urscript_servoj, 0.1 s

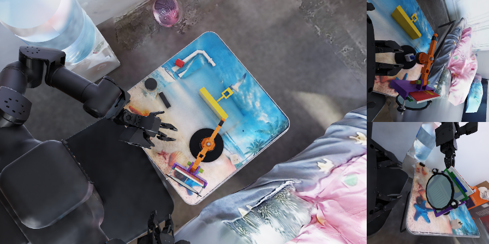R joints -36 -85 136 -115 -75 -46 14, 127 -247 149, 50 71 -49, 37 -69 -62, 59. L joints -22 43 -61 -127 52 42 19, 348 -40 202, 48 -66 -59, -81 -59 0, 28. Camera 313 -153 1497, 7 9 -99, 78 -62 0
servoj([-0.6250, -1.4867, 2.3673, -1.9985, -1.3063, -0.8051, 0.2464]) # right
rq_move(111) # right
servoj([-0.3815, 0.7513, -1.0726, -2.2170, 0.9070, 0.7274, 0.3394]) # left
rq_move(187) # left

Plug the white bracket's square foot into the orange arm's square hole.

rq_move(109) # right
servoj([-0.3637, 0.7588, -1.0545, -2.1893, 0.9169, 0.7036, 0.3482]) # left
